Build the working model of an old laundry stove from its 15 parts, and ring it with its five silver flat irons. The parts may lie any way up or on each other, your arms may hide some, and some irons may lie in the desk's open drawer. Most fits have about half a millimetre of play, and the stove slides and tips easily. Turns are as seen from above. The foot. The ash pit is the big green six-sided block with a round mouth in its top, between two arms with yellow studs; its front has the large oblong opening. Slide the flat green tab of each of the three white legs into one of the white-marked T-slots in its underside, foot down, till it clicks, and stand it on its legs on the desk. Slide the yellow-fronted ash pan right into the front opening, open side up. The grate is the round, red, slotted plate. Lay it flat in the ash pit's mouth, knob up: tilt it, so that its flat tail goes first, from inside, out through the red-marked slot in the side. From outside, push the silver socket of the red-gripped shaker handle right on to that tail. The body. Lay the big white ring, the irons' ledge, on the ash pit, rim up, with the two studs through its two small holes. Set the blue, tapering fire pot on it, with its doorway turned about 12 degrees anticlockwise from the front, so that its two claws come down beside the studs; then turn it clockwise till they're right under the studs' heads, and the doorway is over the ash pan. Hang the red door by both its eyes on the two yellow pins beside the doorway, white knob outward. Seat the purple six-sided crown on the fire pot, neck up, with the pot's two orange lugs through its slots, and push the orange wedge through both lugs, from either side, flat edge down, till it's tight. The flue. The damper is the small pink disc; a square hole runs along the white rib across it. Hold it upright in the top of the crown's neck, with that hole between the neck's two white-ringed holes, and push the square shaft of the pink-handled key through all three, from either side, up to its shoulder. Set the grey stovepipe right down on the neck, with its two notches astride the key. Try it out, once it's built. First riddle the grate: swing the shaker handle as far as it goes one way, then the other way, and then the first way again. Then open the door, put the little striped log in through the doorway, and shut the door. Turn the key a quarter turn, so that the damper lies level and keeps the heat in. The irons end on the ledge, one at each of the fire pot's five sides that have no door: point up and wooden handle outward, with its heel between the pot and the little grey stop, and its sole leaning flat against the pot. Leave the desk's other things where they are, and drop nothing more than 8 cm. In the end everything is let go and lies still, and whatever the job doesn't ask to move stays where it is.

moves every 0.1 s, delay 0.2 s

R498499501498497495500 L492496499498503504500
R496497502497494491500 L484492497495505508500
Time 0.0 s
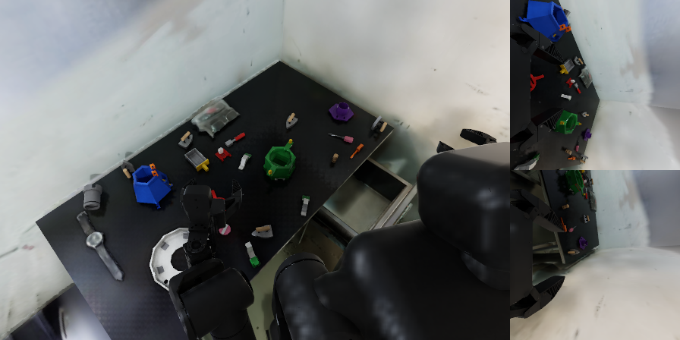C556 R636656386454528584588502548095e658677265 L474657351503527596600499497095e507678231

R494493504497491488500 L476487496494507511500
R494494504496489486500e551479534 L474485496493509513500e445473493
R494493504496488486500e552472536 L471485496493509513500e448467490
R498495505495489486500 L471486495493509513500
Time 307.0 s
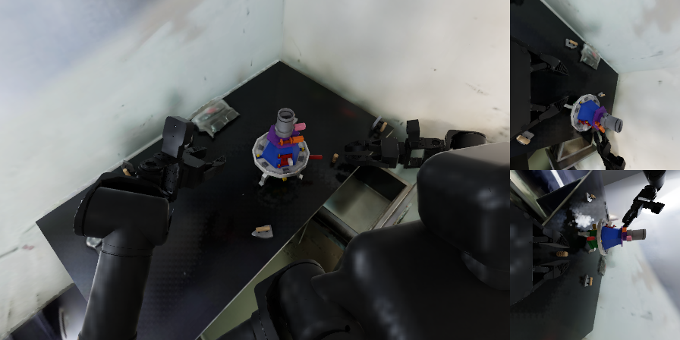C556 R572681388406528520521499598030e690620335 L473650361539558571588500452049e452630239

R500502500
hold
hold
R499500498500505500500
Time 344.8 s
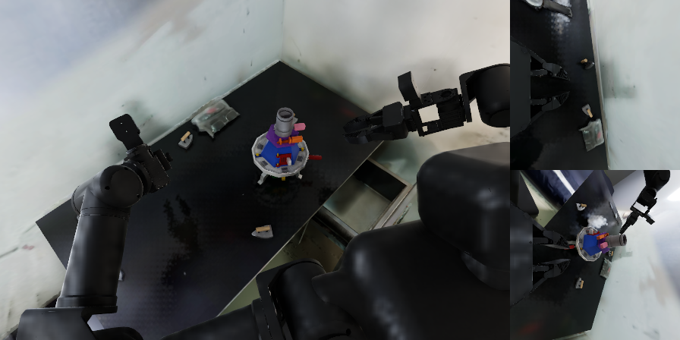C556 R563650381421558518522500597026e687598338 L427668366473579556583490555027e447618252

L471514501492483498500
L474514500492484499500
L477511500494487500500
L482510499495490500500
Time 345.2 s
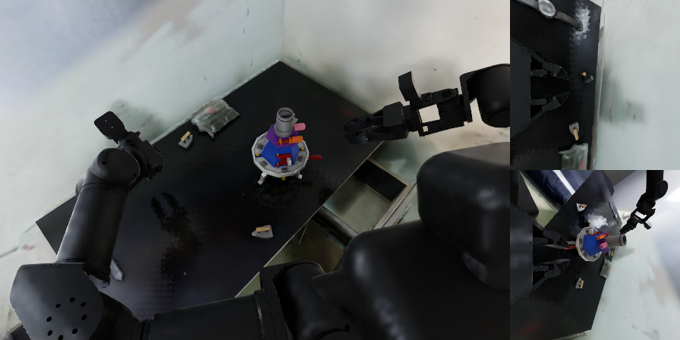C556 R563650381421558518522500597026e688598338 L415673367464584540566493575027e445609261

L489506498496494500500
L493506500498497500500
L492507501498497500500
L493508501498497500500
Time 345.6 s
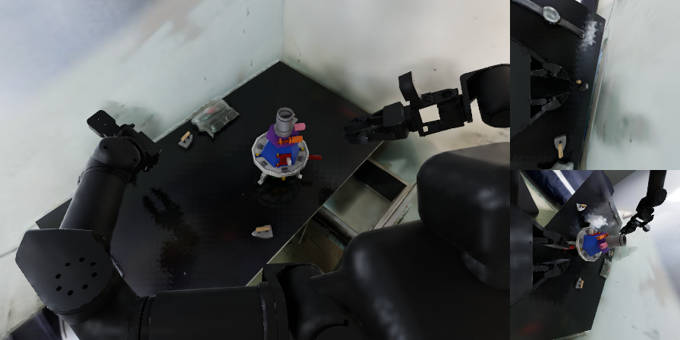C556 R563650381421558518522500597026e688598338 L409676368460586530556497582027e446604268

L495506501
L496506500499498500500
L495505500
L496505501499498500500
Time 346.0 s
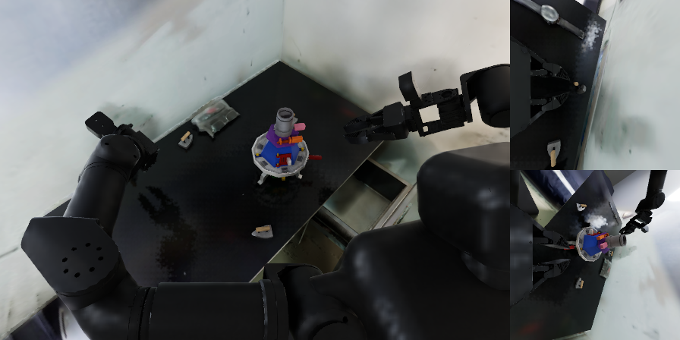C556 R563650381421558518522500597026e688598338 L406678368459587527553499585027e446603271

L496506500e502494509
L498504500
L498500499
hold
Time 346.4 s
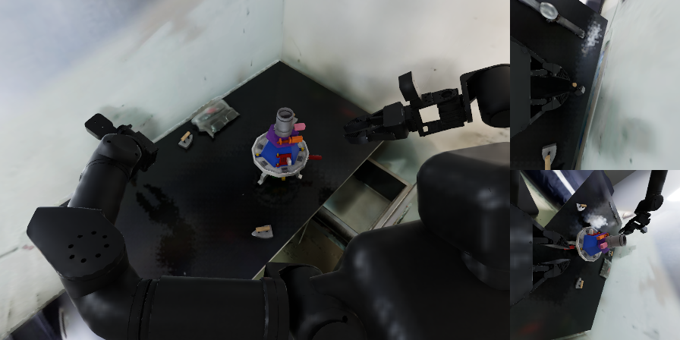C556 R563650381421558518522500597026e688598338 L405680368458587526552499586027e447601274

hold
hold
hold
hold
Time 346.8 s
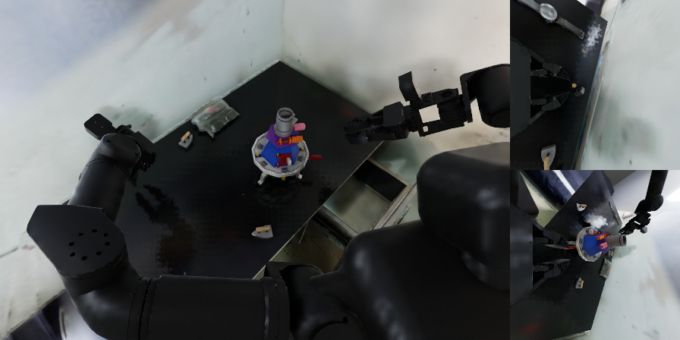C556 R563650381421558518522500597026e688598338 L405680368458587526551500586027e447601274

L497506502
L494511503
L495511500
L496510499
L496509501
L496509500
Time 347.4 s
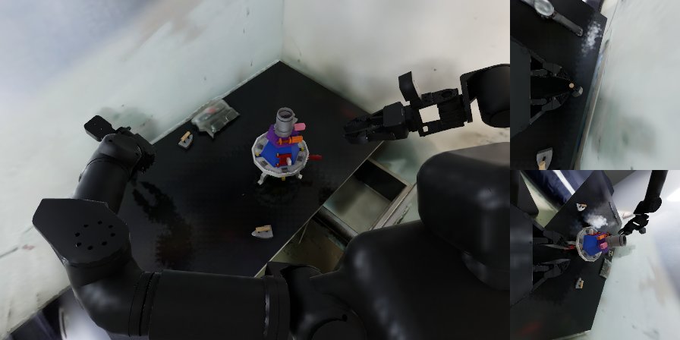C556 R563650381421558518522500597026e688598338 L403683370458587526552499586027e447601276

L498505499
L498505500
L498506501
L497507500
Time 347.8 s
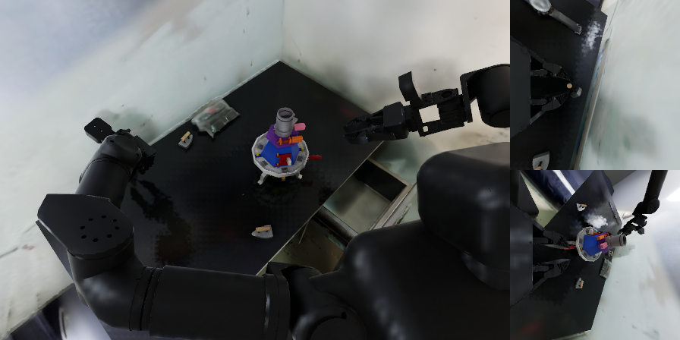C556 R563650381421558518522500597026e688598338 L402685370458587526552499586027e447601278

L497508500
L498505500
L500503499499500500472
L500501499499500500472
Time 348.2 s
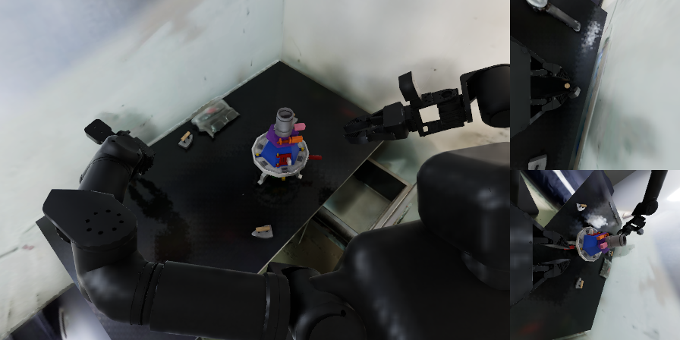C556 R563650381421558518522500597026e688598338 L401687371458587526551499586027e448601280

L500502499499500500481
L501502499499500500490
L501502499499500500490
L501502499500500500490
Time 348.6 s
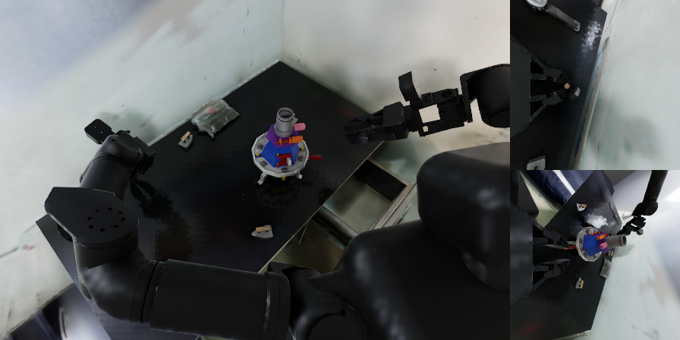C556 R563650381421558518522500597026e688598338 L400688371458587526551500586011e448601280

L501502499
L501501499
L501501498
L501502498
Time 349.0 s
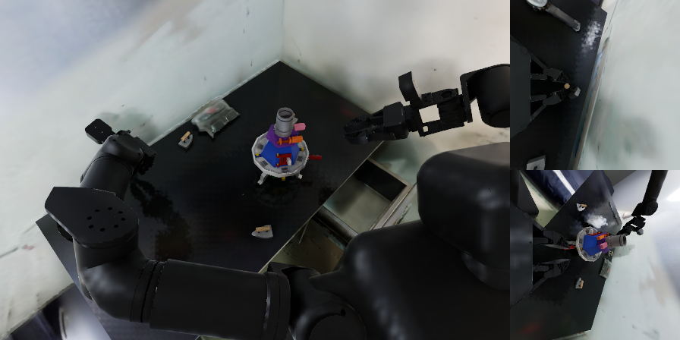C556 R563650381421558518522500597026e688598338 L400688371458587526551500586011e448601280

L501502499
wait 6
L502486500499502500490
L503470501500503500490
L507464507501509501490
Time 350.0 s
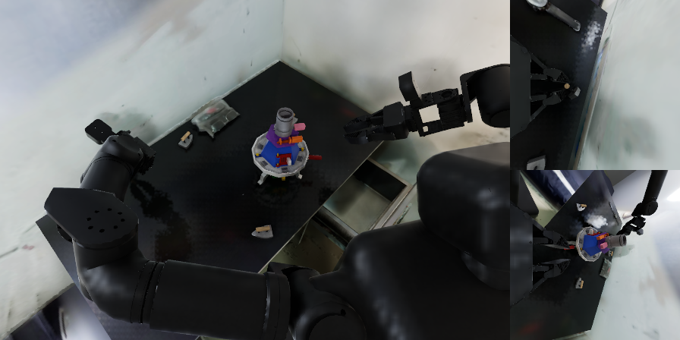C556 R563650381421558518522500597026e688598338 L401687370458587525552500586011e448601280

L514467510501515501490
L518472510500517501490
L517474510501517502490
L518475510501518503490
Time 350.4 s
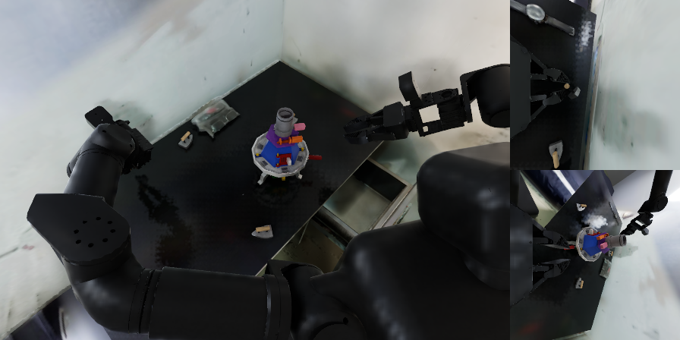C556 R563650381421558518522500597026e688598338 L405677371462587530565502576011e448598277

L518475509500518503490
L518474509500518503490
L517474509501518503490
L518474509501518504490
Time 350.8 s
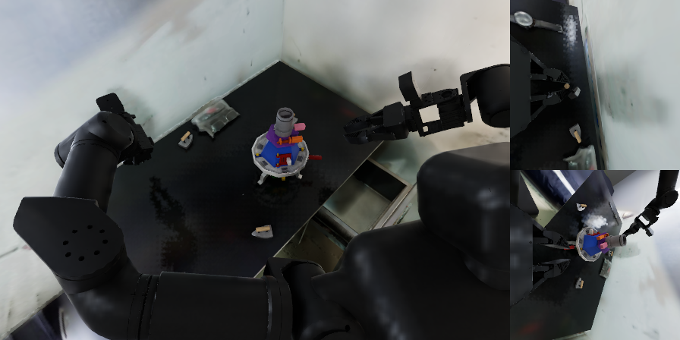C556 R563650381421558518522500597026e688598338 L413669374467587538582506557011e448595274

L518475509501517504490
L519475509501517504490
L518475508500518505490
L520479509500518506490
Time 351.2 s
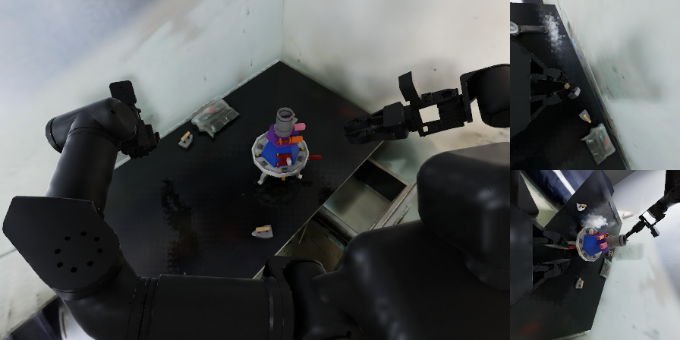C556 R563650381421558518522500597026e688598338 L420661377474585545594511533011e448592273

L522483510500517506490
L525490509500518505490
L525493509500518506490
L526495509499518506490
